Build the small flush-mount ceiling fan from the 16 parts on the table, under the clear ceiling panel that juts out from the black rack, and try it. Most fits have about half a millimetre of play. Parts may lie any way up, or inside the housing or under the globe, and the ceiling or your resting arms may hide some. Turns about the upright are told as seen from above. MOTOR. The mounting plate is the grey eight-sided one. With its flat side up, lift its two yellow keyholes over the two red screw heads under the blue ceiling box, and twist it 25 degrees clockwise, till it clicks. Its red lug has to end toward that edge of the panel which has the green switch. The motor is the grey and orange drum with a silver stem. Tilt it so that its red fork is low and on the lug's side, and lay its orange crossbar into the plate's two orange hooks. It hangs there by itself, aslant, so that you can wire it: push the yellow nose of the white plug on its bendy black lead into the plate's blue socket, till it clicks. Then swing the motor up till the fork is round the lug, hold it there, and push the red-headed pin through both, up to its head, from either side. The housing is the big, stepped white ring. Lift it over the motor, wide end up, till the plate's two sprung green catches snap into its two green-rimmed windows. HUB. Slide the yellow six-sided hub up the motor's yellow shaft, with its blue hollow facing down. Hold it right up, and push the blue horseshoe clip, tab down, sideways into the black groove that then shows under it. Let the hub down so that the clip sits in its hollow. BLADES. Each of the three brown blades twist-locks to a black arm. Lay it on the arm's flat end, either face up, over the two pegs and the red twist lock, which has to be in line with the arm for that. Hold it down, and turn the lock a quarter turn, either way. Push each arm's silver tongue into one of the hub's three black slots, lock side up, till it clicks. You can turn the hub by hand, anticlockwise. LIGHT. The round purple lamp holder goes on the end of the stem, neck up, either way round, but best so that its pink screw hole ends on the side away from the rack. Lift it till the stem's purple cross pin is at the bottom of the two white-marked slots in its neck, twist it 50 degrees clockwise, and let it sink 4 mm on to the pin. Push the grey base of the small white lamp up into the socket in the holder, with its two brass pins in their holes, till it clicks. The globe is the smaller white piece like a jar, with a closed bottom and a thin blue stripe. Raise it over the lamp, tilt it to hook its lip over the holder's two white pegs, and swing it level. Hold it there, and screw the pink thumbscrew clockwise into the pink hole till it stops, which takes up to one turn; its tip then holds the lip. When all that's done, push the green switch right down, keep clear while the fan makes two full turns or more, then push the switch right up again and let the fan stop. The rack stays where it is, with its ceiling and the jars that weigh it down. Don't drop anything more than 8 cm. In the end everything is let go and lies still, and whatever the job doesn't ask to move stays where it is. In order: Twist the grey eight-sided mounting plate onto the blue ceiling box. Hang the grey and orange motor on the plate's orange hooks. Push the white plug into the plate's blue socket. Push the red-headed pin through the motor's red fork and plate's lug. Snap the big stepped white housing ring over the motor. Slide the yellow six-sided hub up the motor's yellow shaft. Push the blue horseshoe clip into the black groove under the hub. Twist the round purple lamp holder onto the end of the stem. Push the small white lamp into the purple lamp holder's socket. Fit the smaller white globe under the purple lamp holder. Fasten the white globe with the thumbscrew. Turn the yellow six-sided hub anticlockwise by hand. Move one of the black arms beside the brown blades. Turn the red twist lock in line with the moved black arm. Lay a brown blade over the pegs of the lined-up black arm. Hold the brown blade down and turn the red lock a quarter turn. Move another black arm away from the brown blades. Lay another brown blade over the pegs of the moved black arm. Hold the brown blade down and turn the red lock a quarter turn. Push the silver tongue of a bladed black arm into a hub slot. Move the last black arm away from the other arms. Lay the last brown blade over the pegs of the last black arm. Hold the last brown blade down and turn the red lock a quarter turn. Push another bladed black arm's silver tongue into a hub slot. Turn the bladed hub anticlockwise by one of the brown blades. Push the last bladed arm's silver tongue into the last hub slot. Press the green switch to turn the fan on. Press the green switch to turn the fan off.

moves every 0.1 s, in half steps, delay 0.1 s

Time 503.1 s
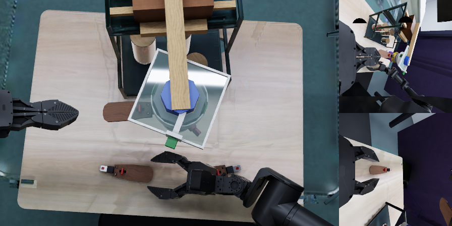C579 R489788265414550511512500599066e605714210 L455717294589545508520478404000e382643223

L549500556516492501500
L552502552516492503500
L556508548514492503500
L556508542512494501500
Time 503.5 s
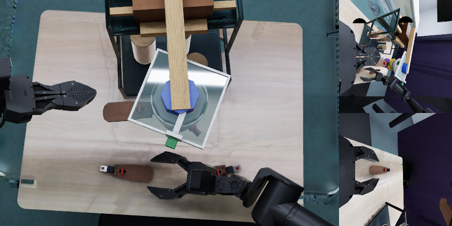C579 R489788265414550511512500599066e605714210 L465720305587546519527488404000e382653224

L539502528508496500500
L531500525508498500500
L529502525508496502500
L529502523506496502500
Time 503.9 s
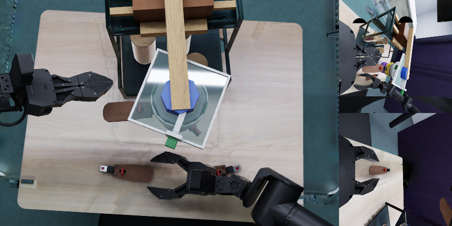C579 R489788265414550510512500599066e605714210 L472722311586545525530494405000e383662225

L523500519506498502500
L519498517506498500500
L515498513
L512498509504500502500
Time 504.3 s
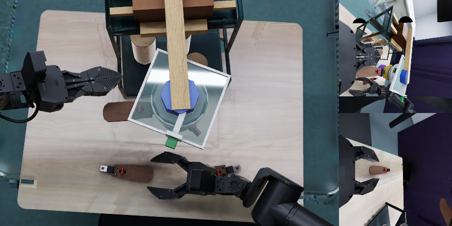C579 R489788264414550510512500599066e605714210 L477723314585545528532497405000e384667226

L510498510
L510498510
L508498510504498500500
L506498510
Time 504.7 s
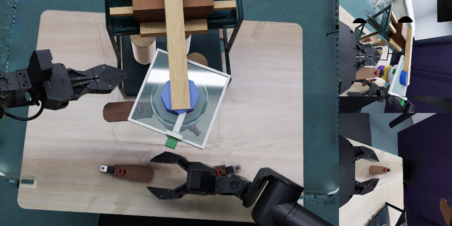C579 R489788264414550510512500599066e605714210 L479723316584545529533499406000e385669227

L506500504
L506500502
hold
hold
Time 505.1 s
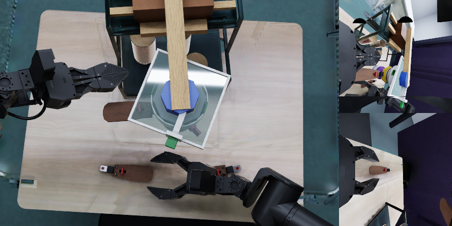C579 R489788264414550510512500599066e605714210 L480723316584545530534500406000e386671227

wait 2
R486518501 L500520500
R470536503498502500500 L500542500
R464536502 L496548496
R468528505 L494540492
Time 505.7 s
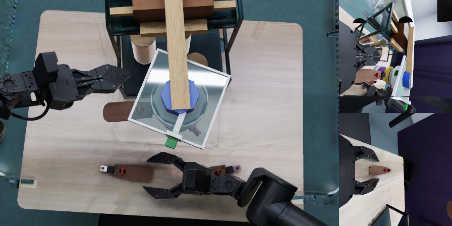C579 R486793265414550510512501599066e601716211 L480728316584545530533500406000e386673227

R476520505500500502495 L489522488
R482512505500500502495 L489510482500498500500
R492506502500500500481 L485502479500496500500
R496500502500500500483 L487502471
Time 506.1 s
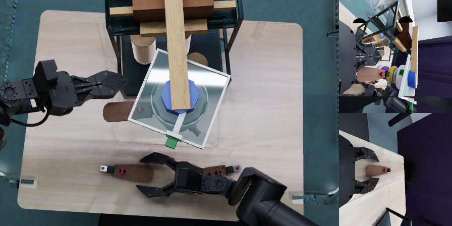C579 R481796265414549510513502599062e595718212 L478732314584545531534501406000e386673226

R500500500500500500472 L486504463498498500500
R500500500502500500479 L486504457498496502500
R500500500502500500486 L488504452
R500500500500500500487 L492502450498498500500
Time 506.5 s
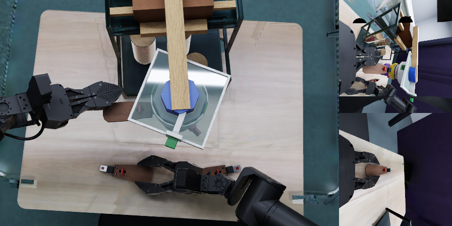C579 R481796265414549510513501599045e595718212 L476731308583545533537501407000e383664224

R500500500500500500487 L494504448
L496504446498498500500
L500504450498496500500
L502504454
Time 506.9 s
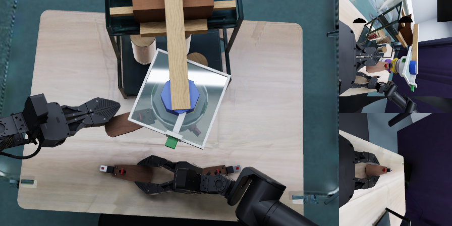C579 R481796265414549510513501599045e595718212 L474731299582545535539501408000e382654223

L502504466
L503502474500498500500
L503500478
L503502480
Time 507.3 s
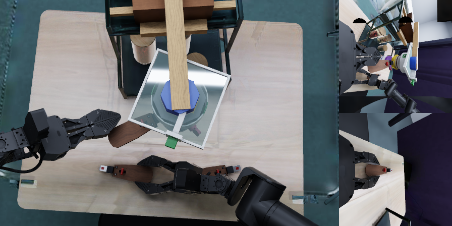C579 R481796265414549510513501599045e595718212 L475732293582545537541501409000e382650223

L501502486
L501500486
L501500486
L501500488
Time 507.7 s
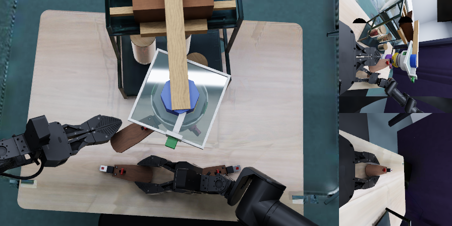C579 R481796265414549510513501599045e595718212 L476732290582545537541500409000e382648223

L501500488498498500500
L501500488
L501500488
L500500494
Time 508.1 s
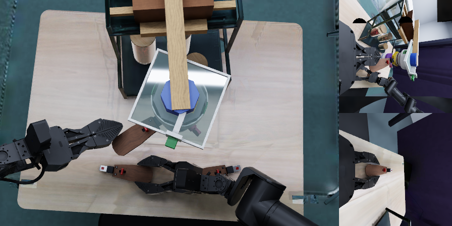C579 R481796265414549510513501599045e595718212 L476732288581545537542500409000e382647223

hold
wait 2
R502474500 L498476504
R502448500 L496452510
R522426503500498502490 L486442499496498494527
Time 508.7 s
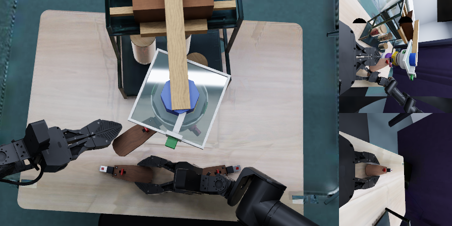C579 R481794265414550510513501599045e597717212 L476729288581545537542499409000e382643223

R542422504498496502490 L475448481491496488527
R556434506 L466470463485494487540
R554440506498498500490 L466482459483492487540
R556448502496496500490 L466488457481490485540
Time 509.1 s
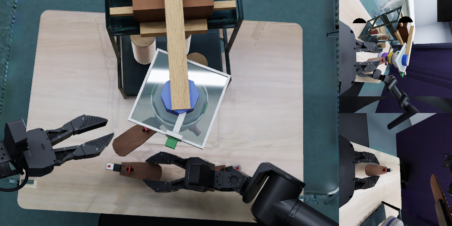C579 R489780266413549508511502599045e608712211 L471720284584541537544490411035e384633224

R534466502 L481494473490494490531
R536468502 L487508471490492492525
R546458496 L488512464489490486516
R560450499 L484518457485488485509
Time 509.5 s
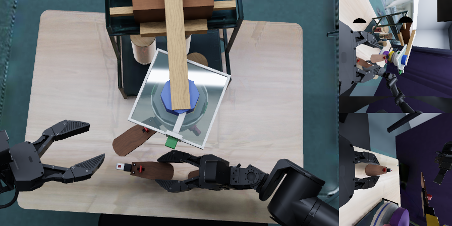C579 R497772266413549506509504599045e616707210 L467719277585537538548479415074e384631223

R536470498 L489514474490492490500
R536470496 L497522478492492492500
R546460494 L503530476494488490500
R560452497 L502542466491486488500
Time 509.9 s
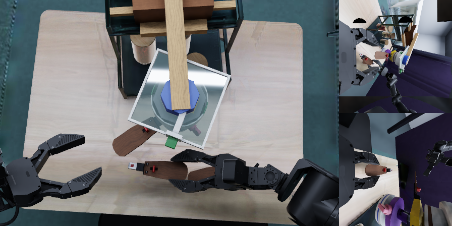C579 R506765266413549506510504599045e624701208 L466722272585532542551469420080e383636222

R536468496e534462502 L501526480494492492500
R536470496e534458502 L512536489498492496500
R546460496 L524548495500488498500
R560452499502502500490 L532560489500486496500
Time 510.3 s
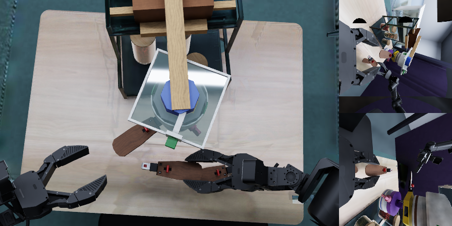C579 R514758265413549506510504599045e632692208 L468729268583530547556464425080e381646220

R538470496 L516538491500492498500
R538472494502504500490 L520538497500494500500
R548460496504506500490 L530548503504490502500
R562456497504506498490 L542556504504488500500
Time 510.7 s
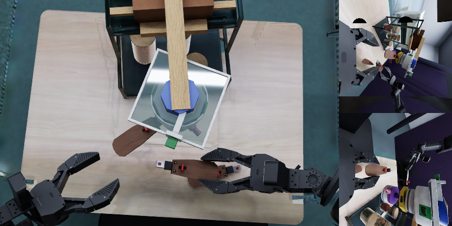C579 R523750265413549510512502599045e639682206 L473738267580529553560464429080e381658217

R536474496 L522534505502492502500
R536474498504504498490 L524532509504494506500
R546460502506508500490 L537542516508492508500
R560456503506510498490 L549548520508490508500
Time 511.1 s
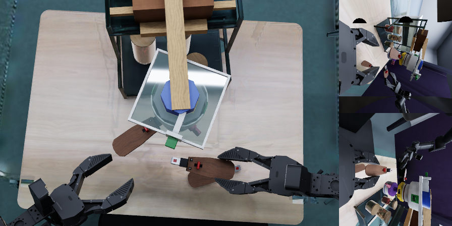C579 R532743266414549515517499599045e645668206 L480746267576529559565468432080e384670214

R558458507508514496490 L547548524510488510500
R555456514512518495490 L549544528511488512500
R551458512512516495490 L549544526509488512500
R539466518510518496490 L551536532511490514500
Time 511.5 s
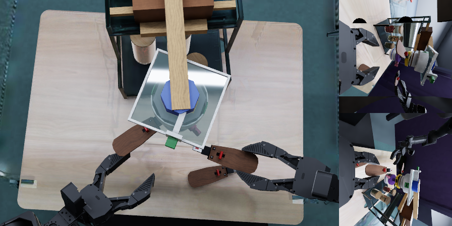C579 R544734270417548529528490595045e648649208 L490756271568530566573477435080e389684212

R529472529510520498490 L552532536513490515500
R519474529510518498490 L546524538513490513500e538554488
R513484517508510498490 L529516523506492508500e525534487
R496490510 L521514519504492508500
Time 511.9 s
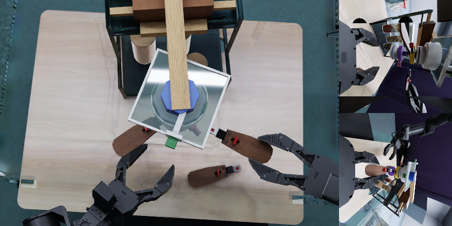C579 R550729275423547543540483590045e648640210 L500762277561531573578489439080e396695210

R490496510502502500490 L521514519504494510500
R487492513 L525508521506496508500
R488492511502502500490 L519504521506496506500
R490492510 L515506517504496506500
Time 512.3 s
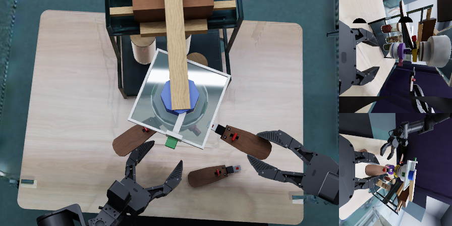C579 R549728277425547545542481589045e648640210 L504764280557532576581495442080e400700210

R490494506 L511506514502496506500
R492496506500502502490 L511504512
R492496504 L511500512502498502500
R494496504 L509502512504498504500
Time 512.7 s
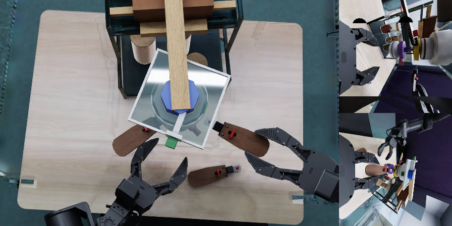C579 R547728278425547546543481588045e648642210 L507765281554533577582498443080e402702210

R494494504502502500490 L506502510
R494494504 L506504510502498504500
R494496502 L504504508
R496496502 L502500506
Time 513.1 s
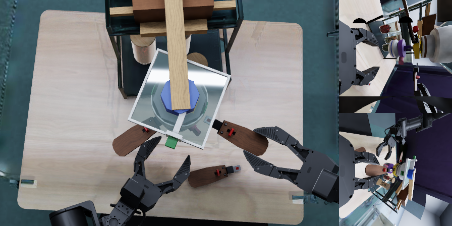C579 R547727279426547548544480588045e648642210 L508766283553533578583501444080e403704210

R496498500 L500500504
R498498500
R498496500
R498496500
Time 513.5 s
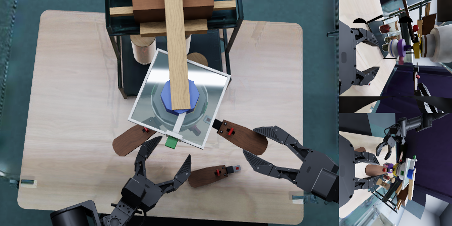C579 R547727279426547548544480588045e648643209 L509766283552533579583502444080e403704210

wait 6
R494500502
R488502505502498502490
R484500505
R486502505
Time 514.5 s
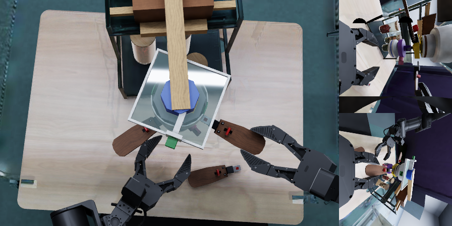C579 R545727280425546547543480588045e648644209 L508766283552533579583502444080e404704210

R488502505500498502490
R492500502
hold
hold
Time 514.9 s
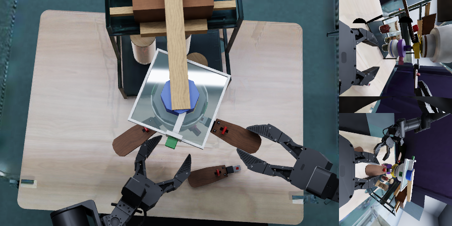C579 R543727280424545547542480588045e648647209 L508766283552533579583502444080e404704210

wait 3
R494500502
R490500504
R490498504
R488498505
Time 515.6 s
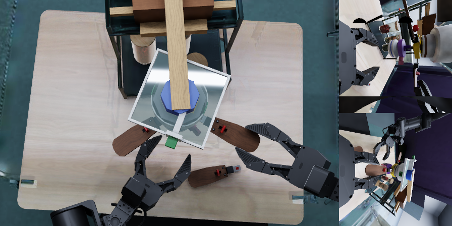C579 R542727281424545547542480588045e648649209 L508766283552533579583502444080e404704210

R486498505
R488498505
R490498504
R488498505
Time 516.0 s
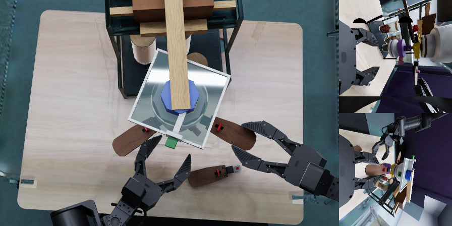C579 R540727282424545547542480588045e648652208 L508766283552533579583502444080e404704210

R488498503
R488498505
R486498505
R488496505
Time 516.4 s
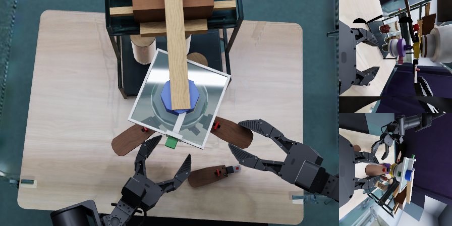C579 R539728283424545547542480588045e648654208 L508766283552533579583502444080e404704210

R486496505
R486498505
R488496503
R492496500
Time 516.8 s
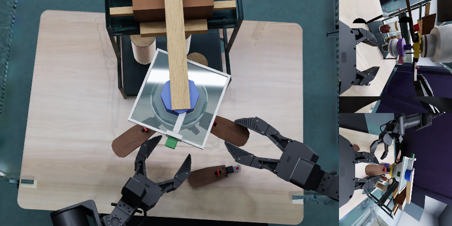C579 R537728284424545547542480588045e647657208 L508766283552533579583502444080e404704210

R494494498
R500500500
hold
hold
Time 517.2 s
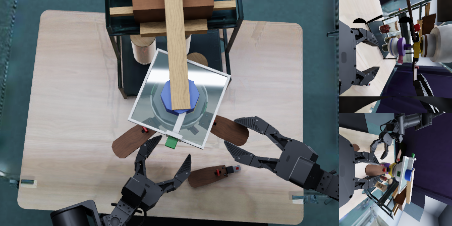C579 R537728285424545547542480588045e647658208 L508766283552533579583502444080e404704210

hold
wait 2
R504500496
R510500494
R512502493
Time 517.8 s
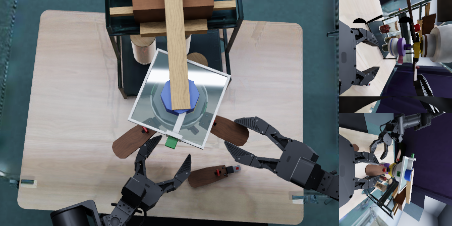C579 R537728284424545547542480588045e647658208 L508766283552533579583502444080e404704210

R508504498
R504504500
R504504500
R504504500
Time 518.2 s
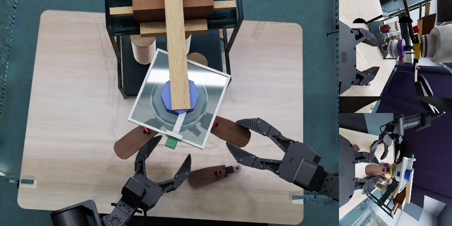C579 R538728284424545547542480588045e648656208 L508766283552533579583502444080e404704210

R504504500
R504504500
R504504500
R502504500
hold
hold
hold
R504502500
R506502498
R504502498
R504502500
R502502500
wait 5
R500502500
R498502502
R498502502500500498514
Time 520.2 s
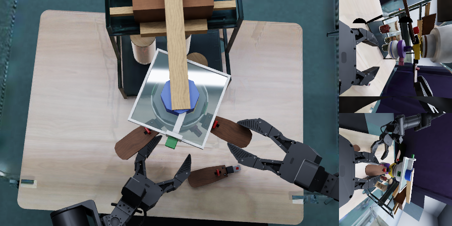C579 R538728283424545547542480588045e648655208 L508766283552533579583502444080e404704210

hold
hold
R496494502500500502495
R496494502500500502492
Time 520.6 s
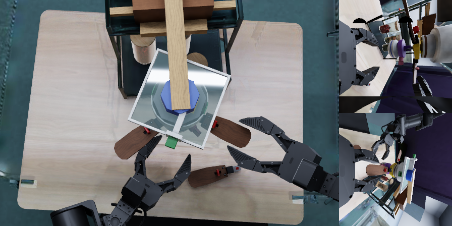C579 R538729283425546547542480588056e648656208 L508766283552533579583502444080e404704210

R496494500502500502493
R496494500
R496496500
hold
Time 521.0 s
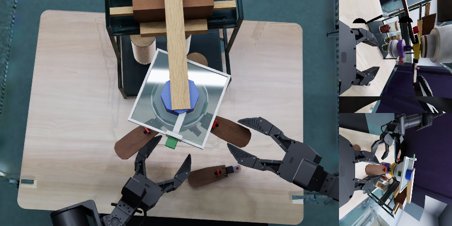C579 R538728284424546547543480588049e648655208 L508766283552533579583502444080e404704210

hold
R502494496500500500507
R506490494500500500507
R523476483500500500506
R539466474
R547464470
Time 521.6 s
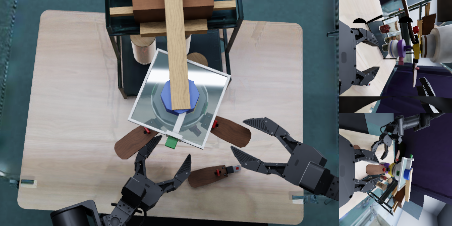C579 R541724282424545548543479588055e648648209 L508766283552533579583502444080e404704210

R547464470
R539474474
R529484483
R521490487
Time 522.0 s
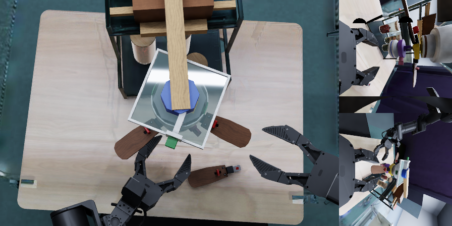C579 R549718277424545547543480588056e646629211 L508766283552533579583502444080e404704210

R518490491
R514492493
R514492495
R514492495
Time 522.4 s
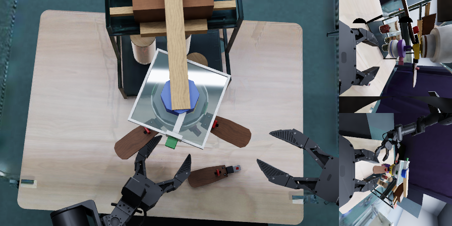C579 R552716275424545547543480588056e645624211 L508766283552533579583502444080e404704210

R514494495
R510496496
R506498498
hold
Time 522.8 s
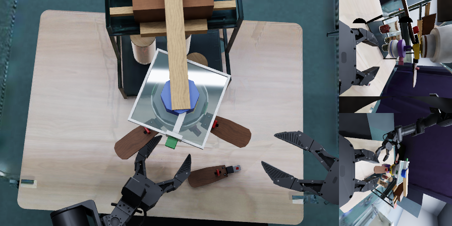C579 R554715274424545547543480588056e644622211 L508766283552533579583502444080e404704210

hold
hold
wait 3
L473488489504508502460
L449476480506516504460
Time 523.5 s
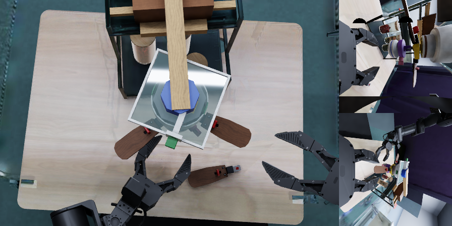C579 R554715274424545547543480588056e644621211 L508765283553532578582502443077e402703211

L437476477506518506467
L441472477506518504460
L437472479508518506460
L439474481508518506465
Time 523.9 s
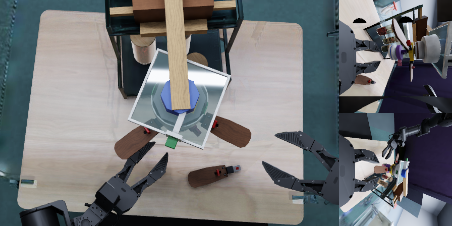C579 R554715274424545547543480588056e644621211 L496760279562530573575508434027e393691212

L439476487506518504482
L432478491504520506500
L430482495504518506500
L432480501506518506500
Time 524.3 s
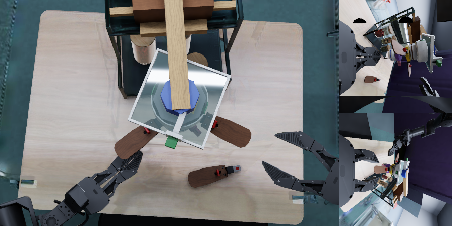C579 R554715274424545547543480588056e644621211 L484755276570529565564512424000e387679215

L432478505506520506500
L432478509504518506500
L437476521502518504500
L441472531498520504500
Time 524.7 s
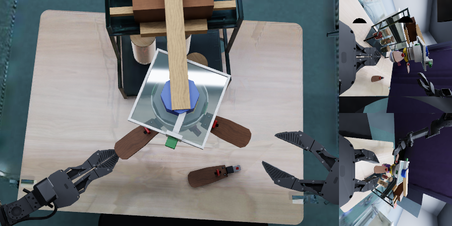C579 R554715274424545547543480588056e644621211 L472751276578529555553516417000e384670217

L446470538500518506500
L468452545494516506500
L488436555486514507500
L520416553484508505500
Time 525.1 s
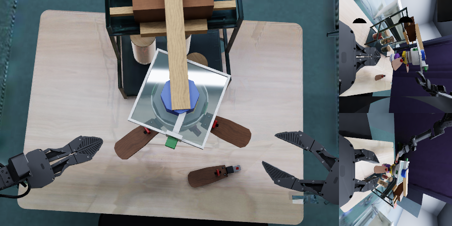C579 R554715274424545547543480588056e644621211 L463744284583535543541513410000e382661219

L544414540484504505500
L565412521482502503500
L571412515482498505500
L548444502492500502500e507444514
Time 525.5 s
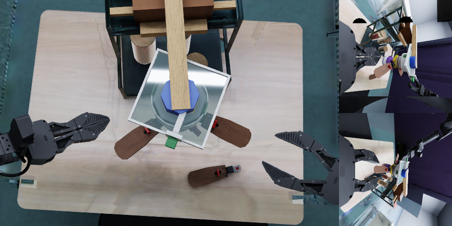C579 R554715274424545547543480588056e644621211 L471728292582544537541502409000e381646221

L522474497e505474512
L502504494
hold
hold
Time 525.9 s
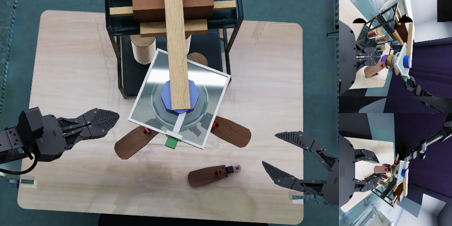C579 R554715274424545547543480588056e644621211 L475723292582545536540501408000e382641223

L500524494
L502548492
L503548486
L501538484498496500500
L503520480
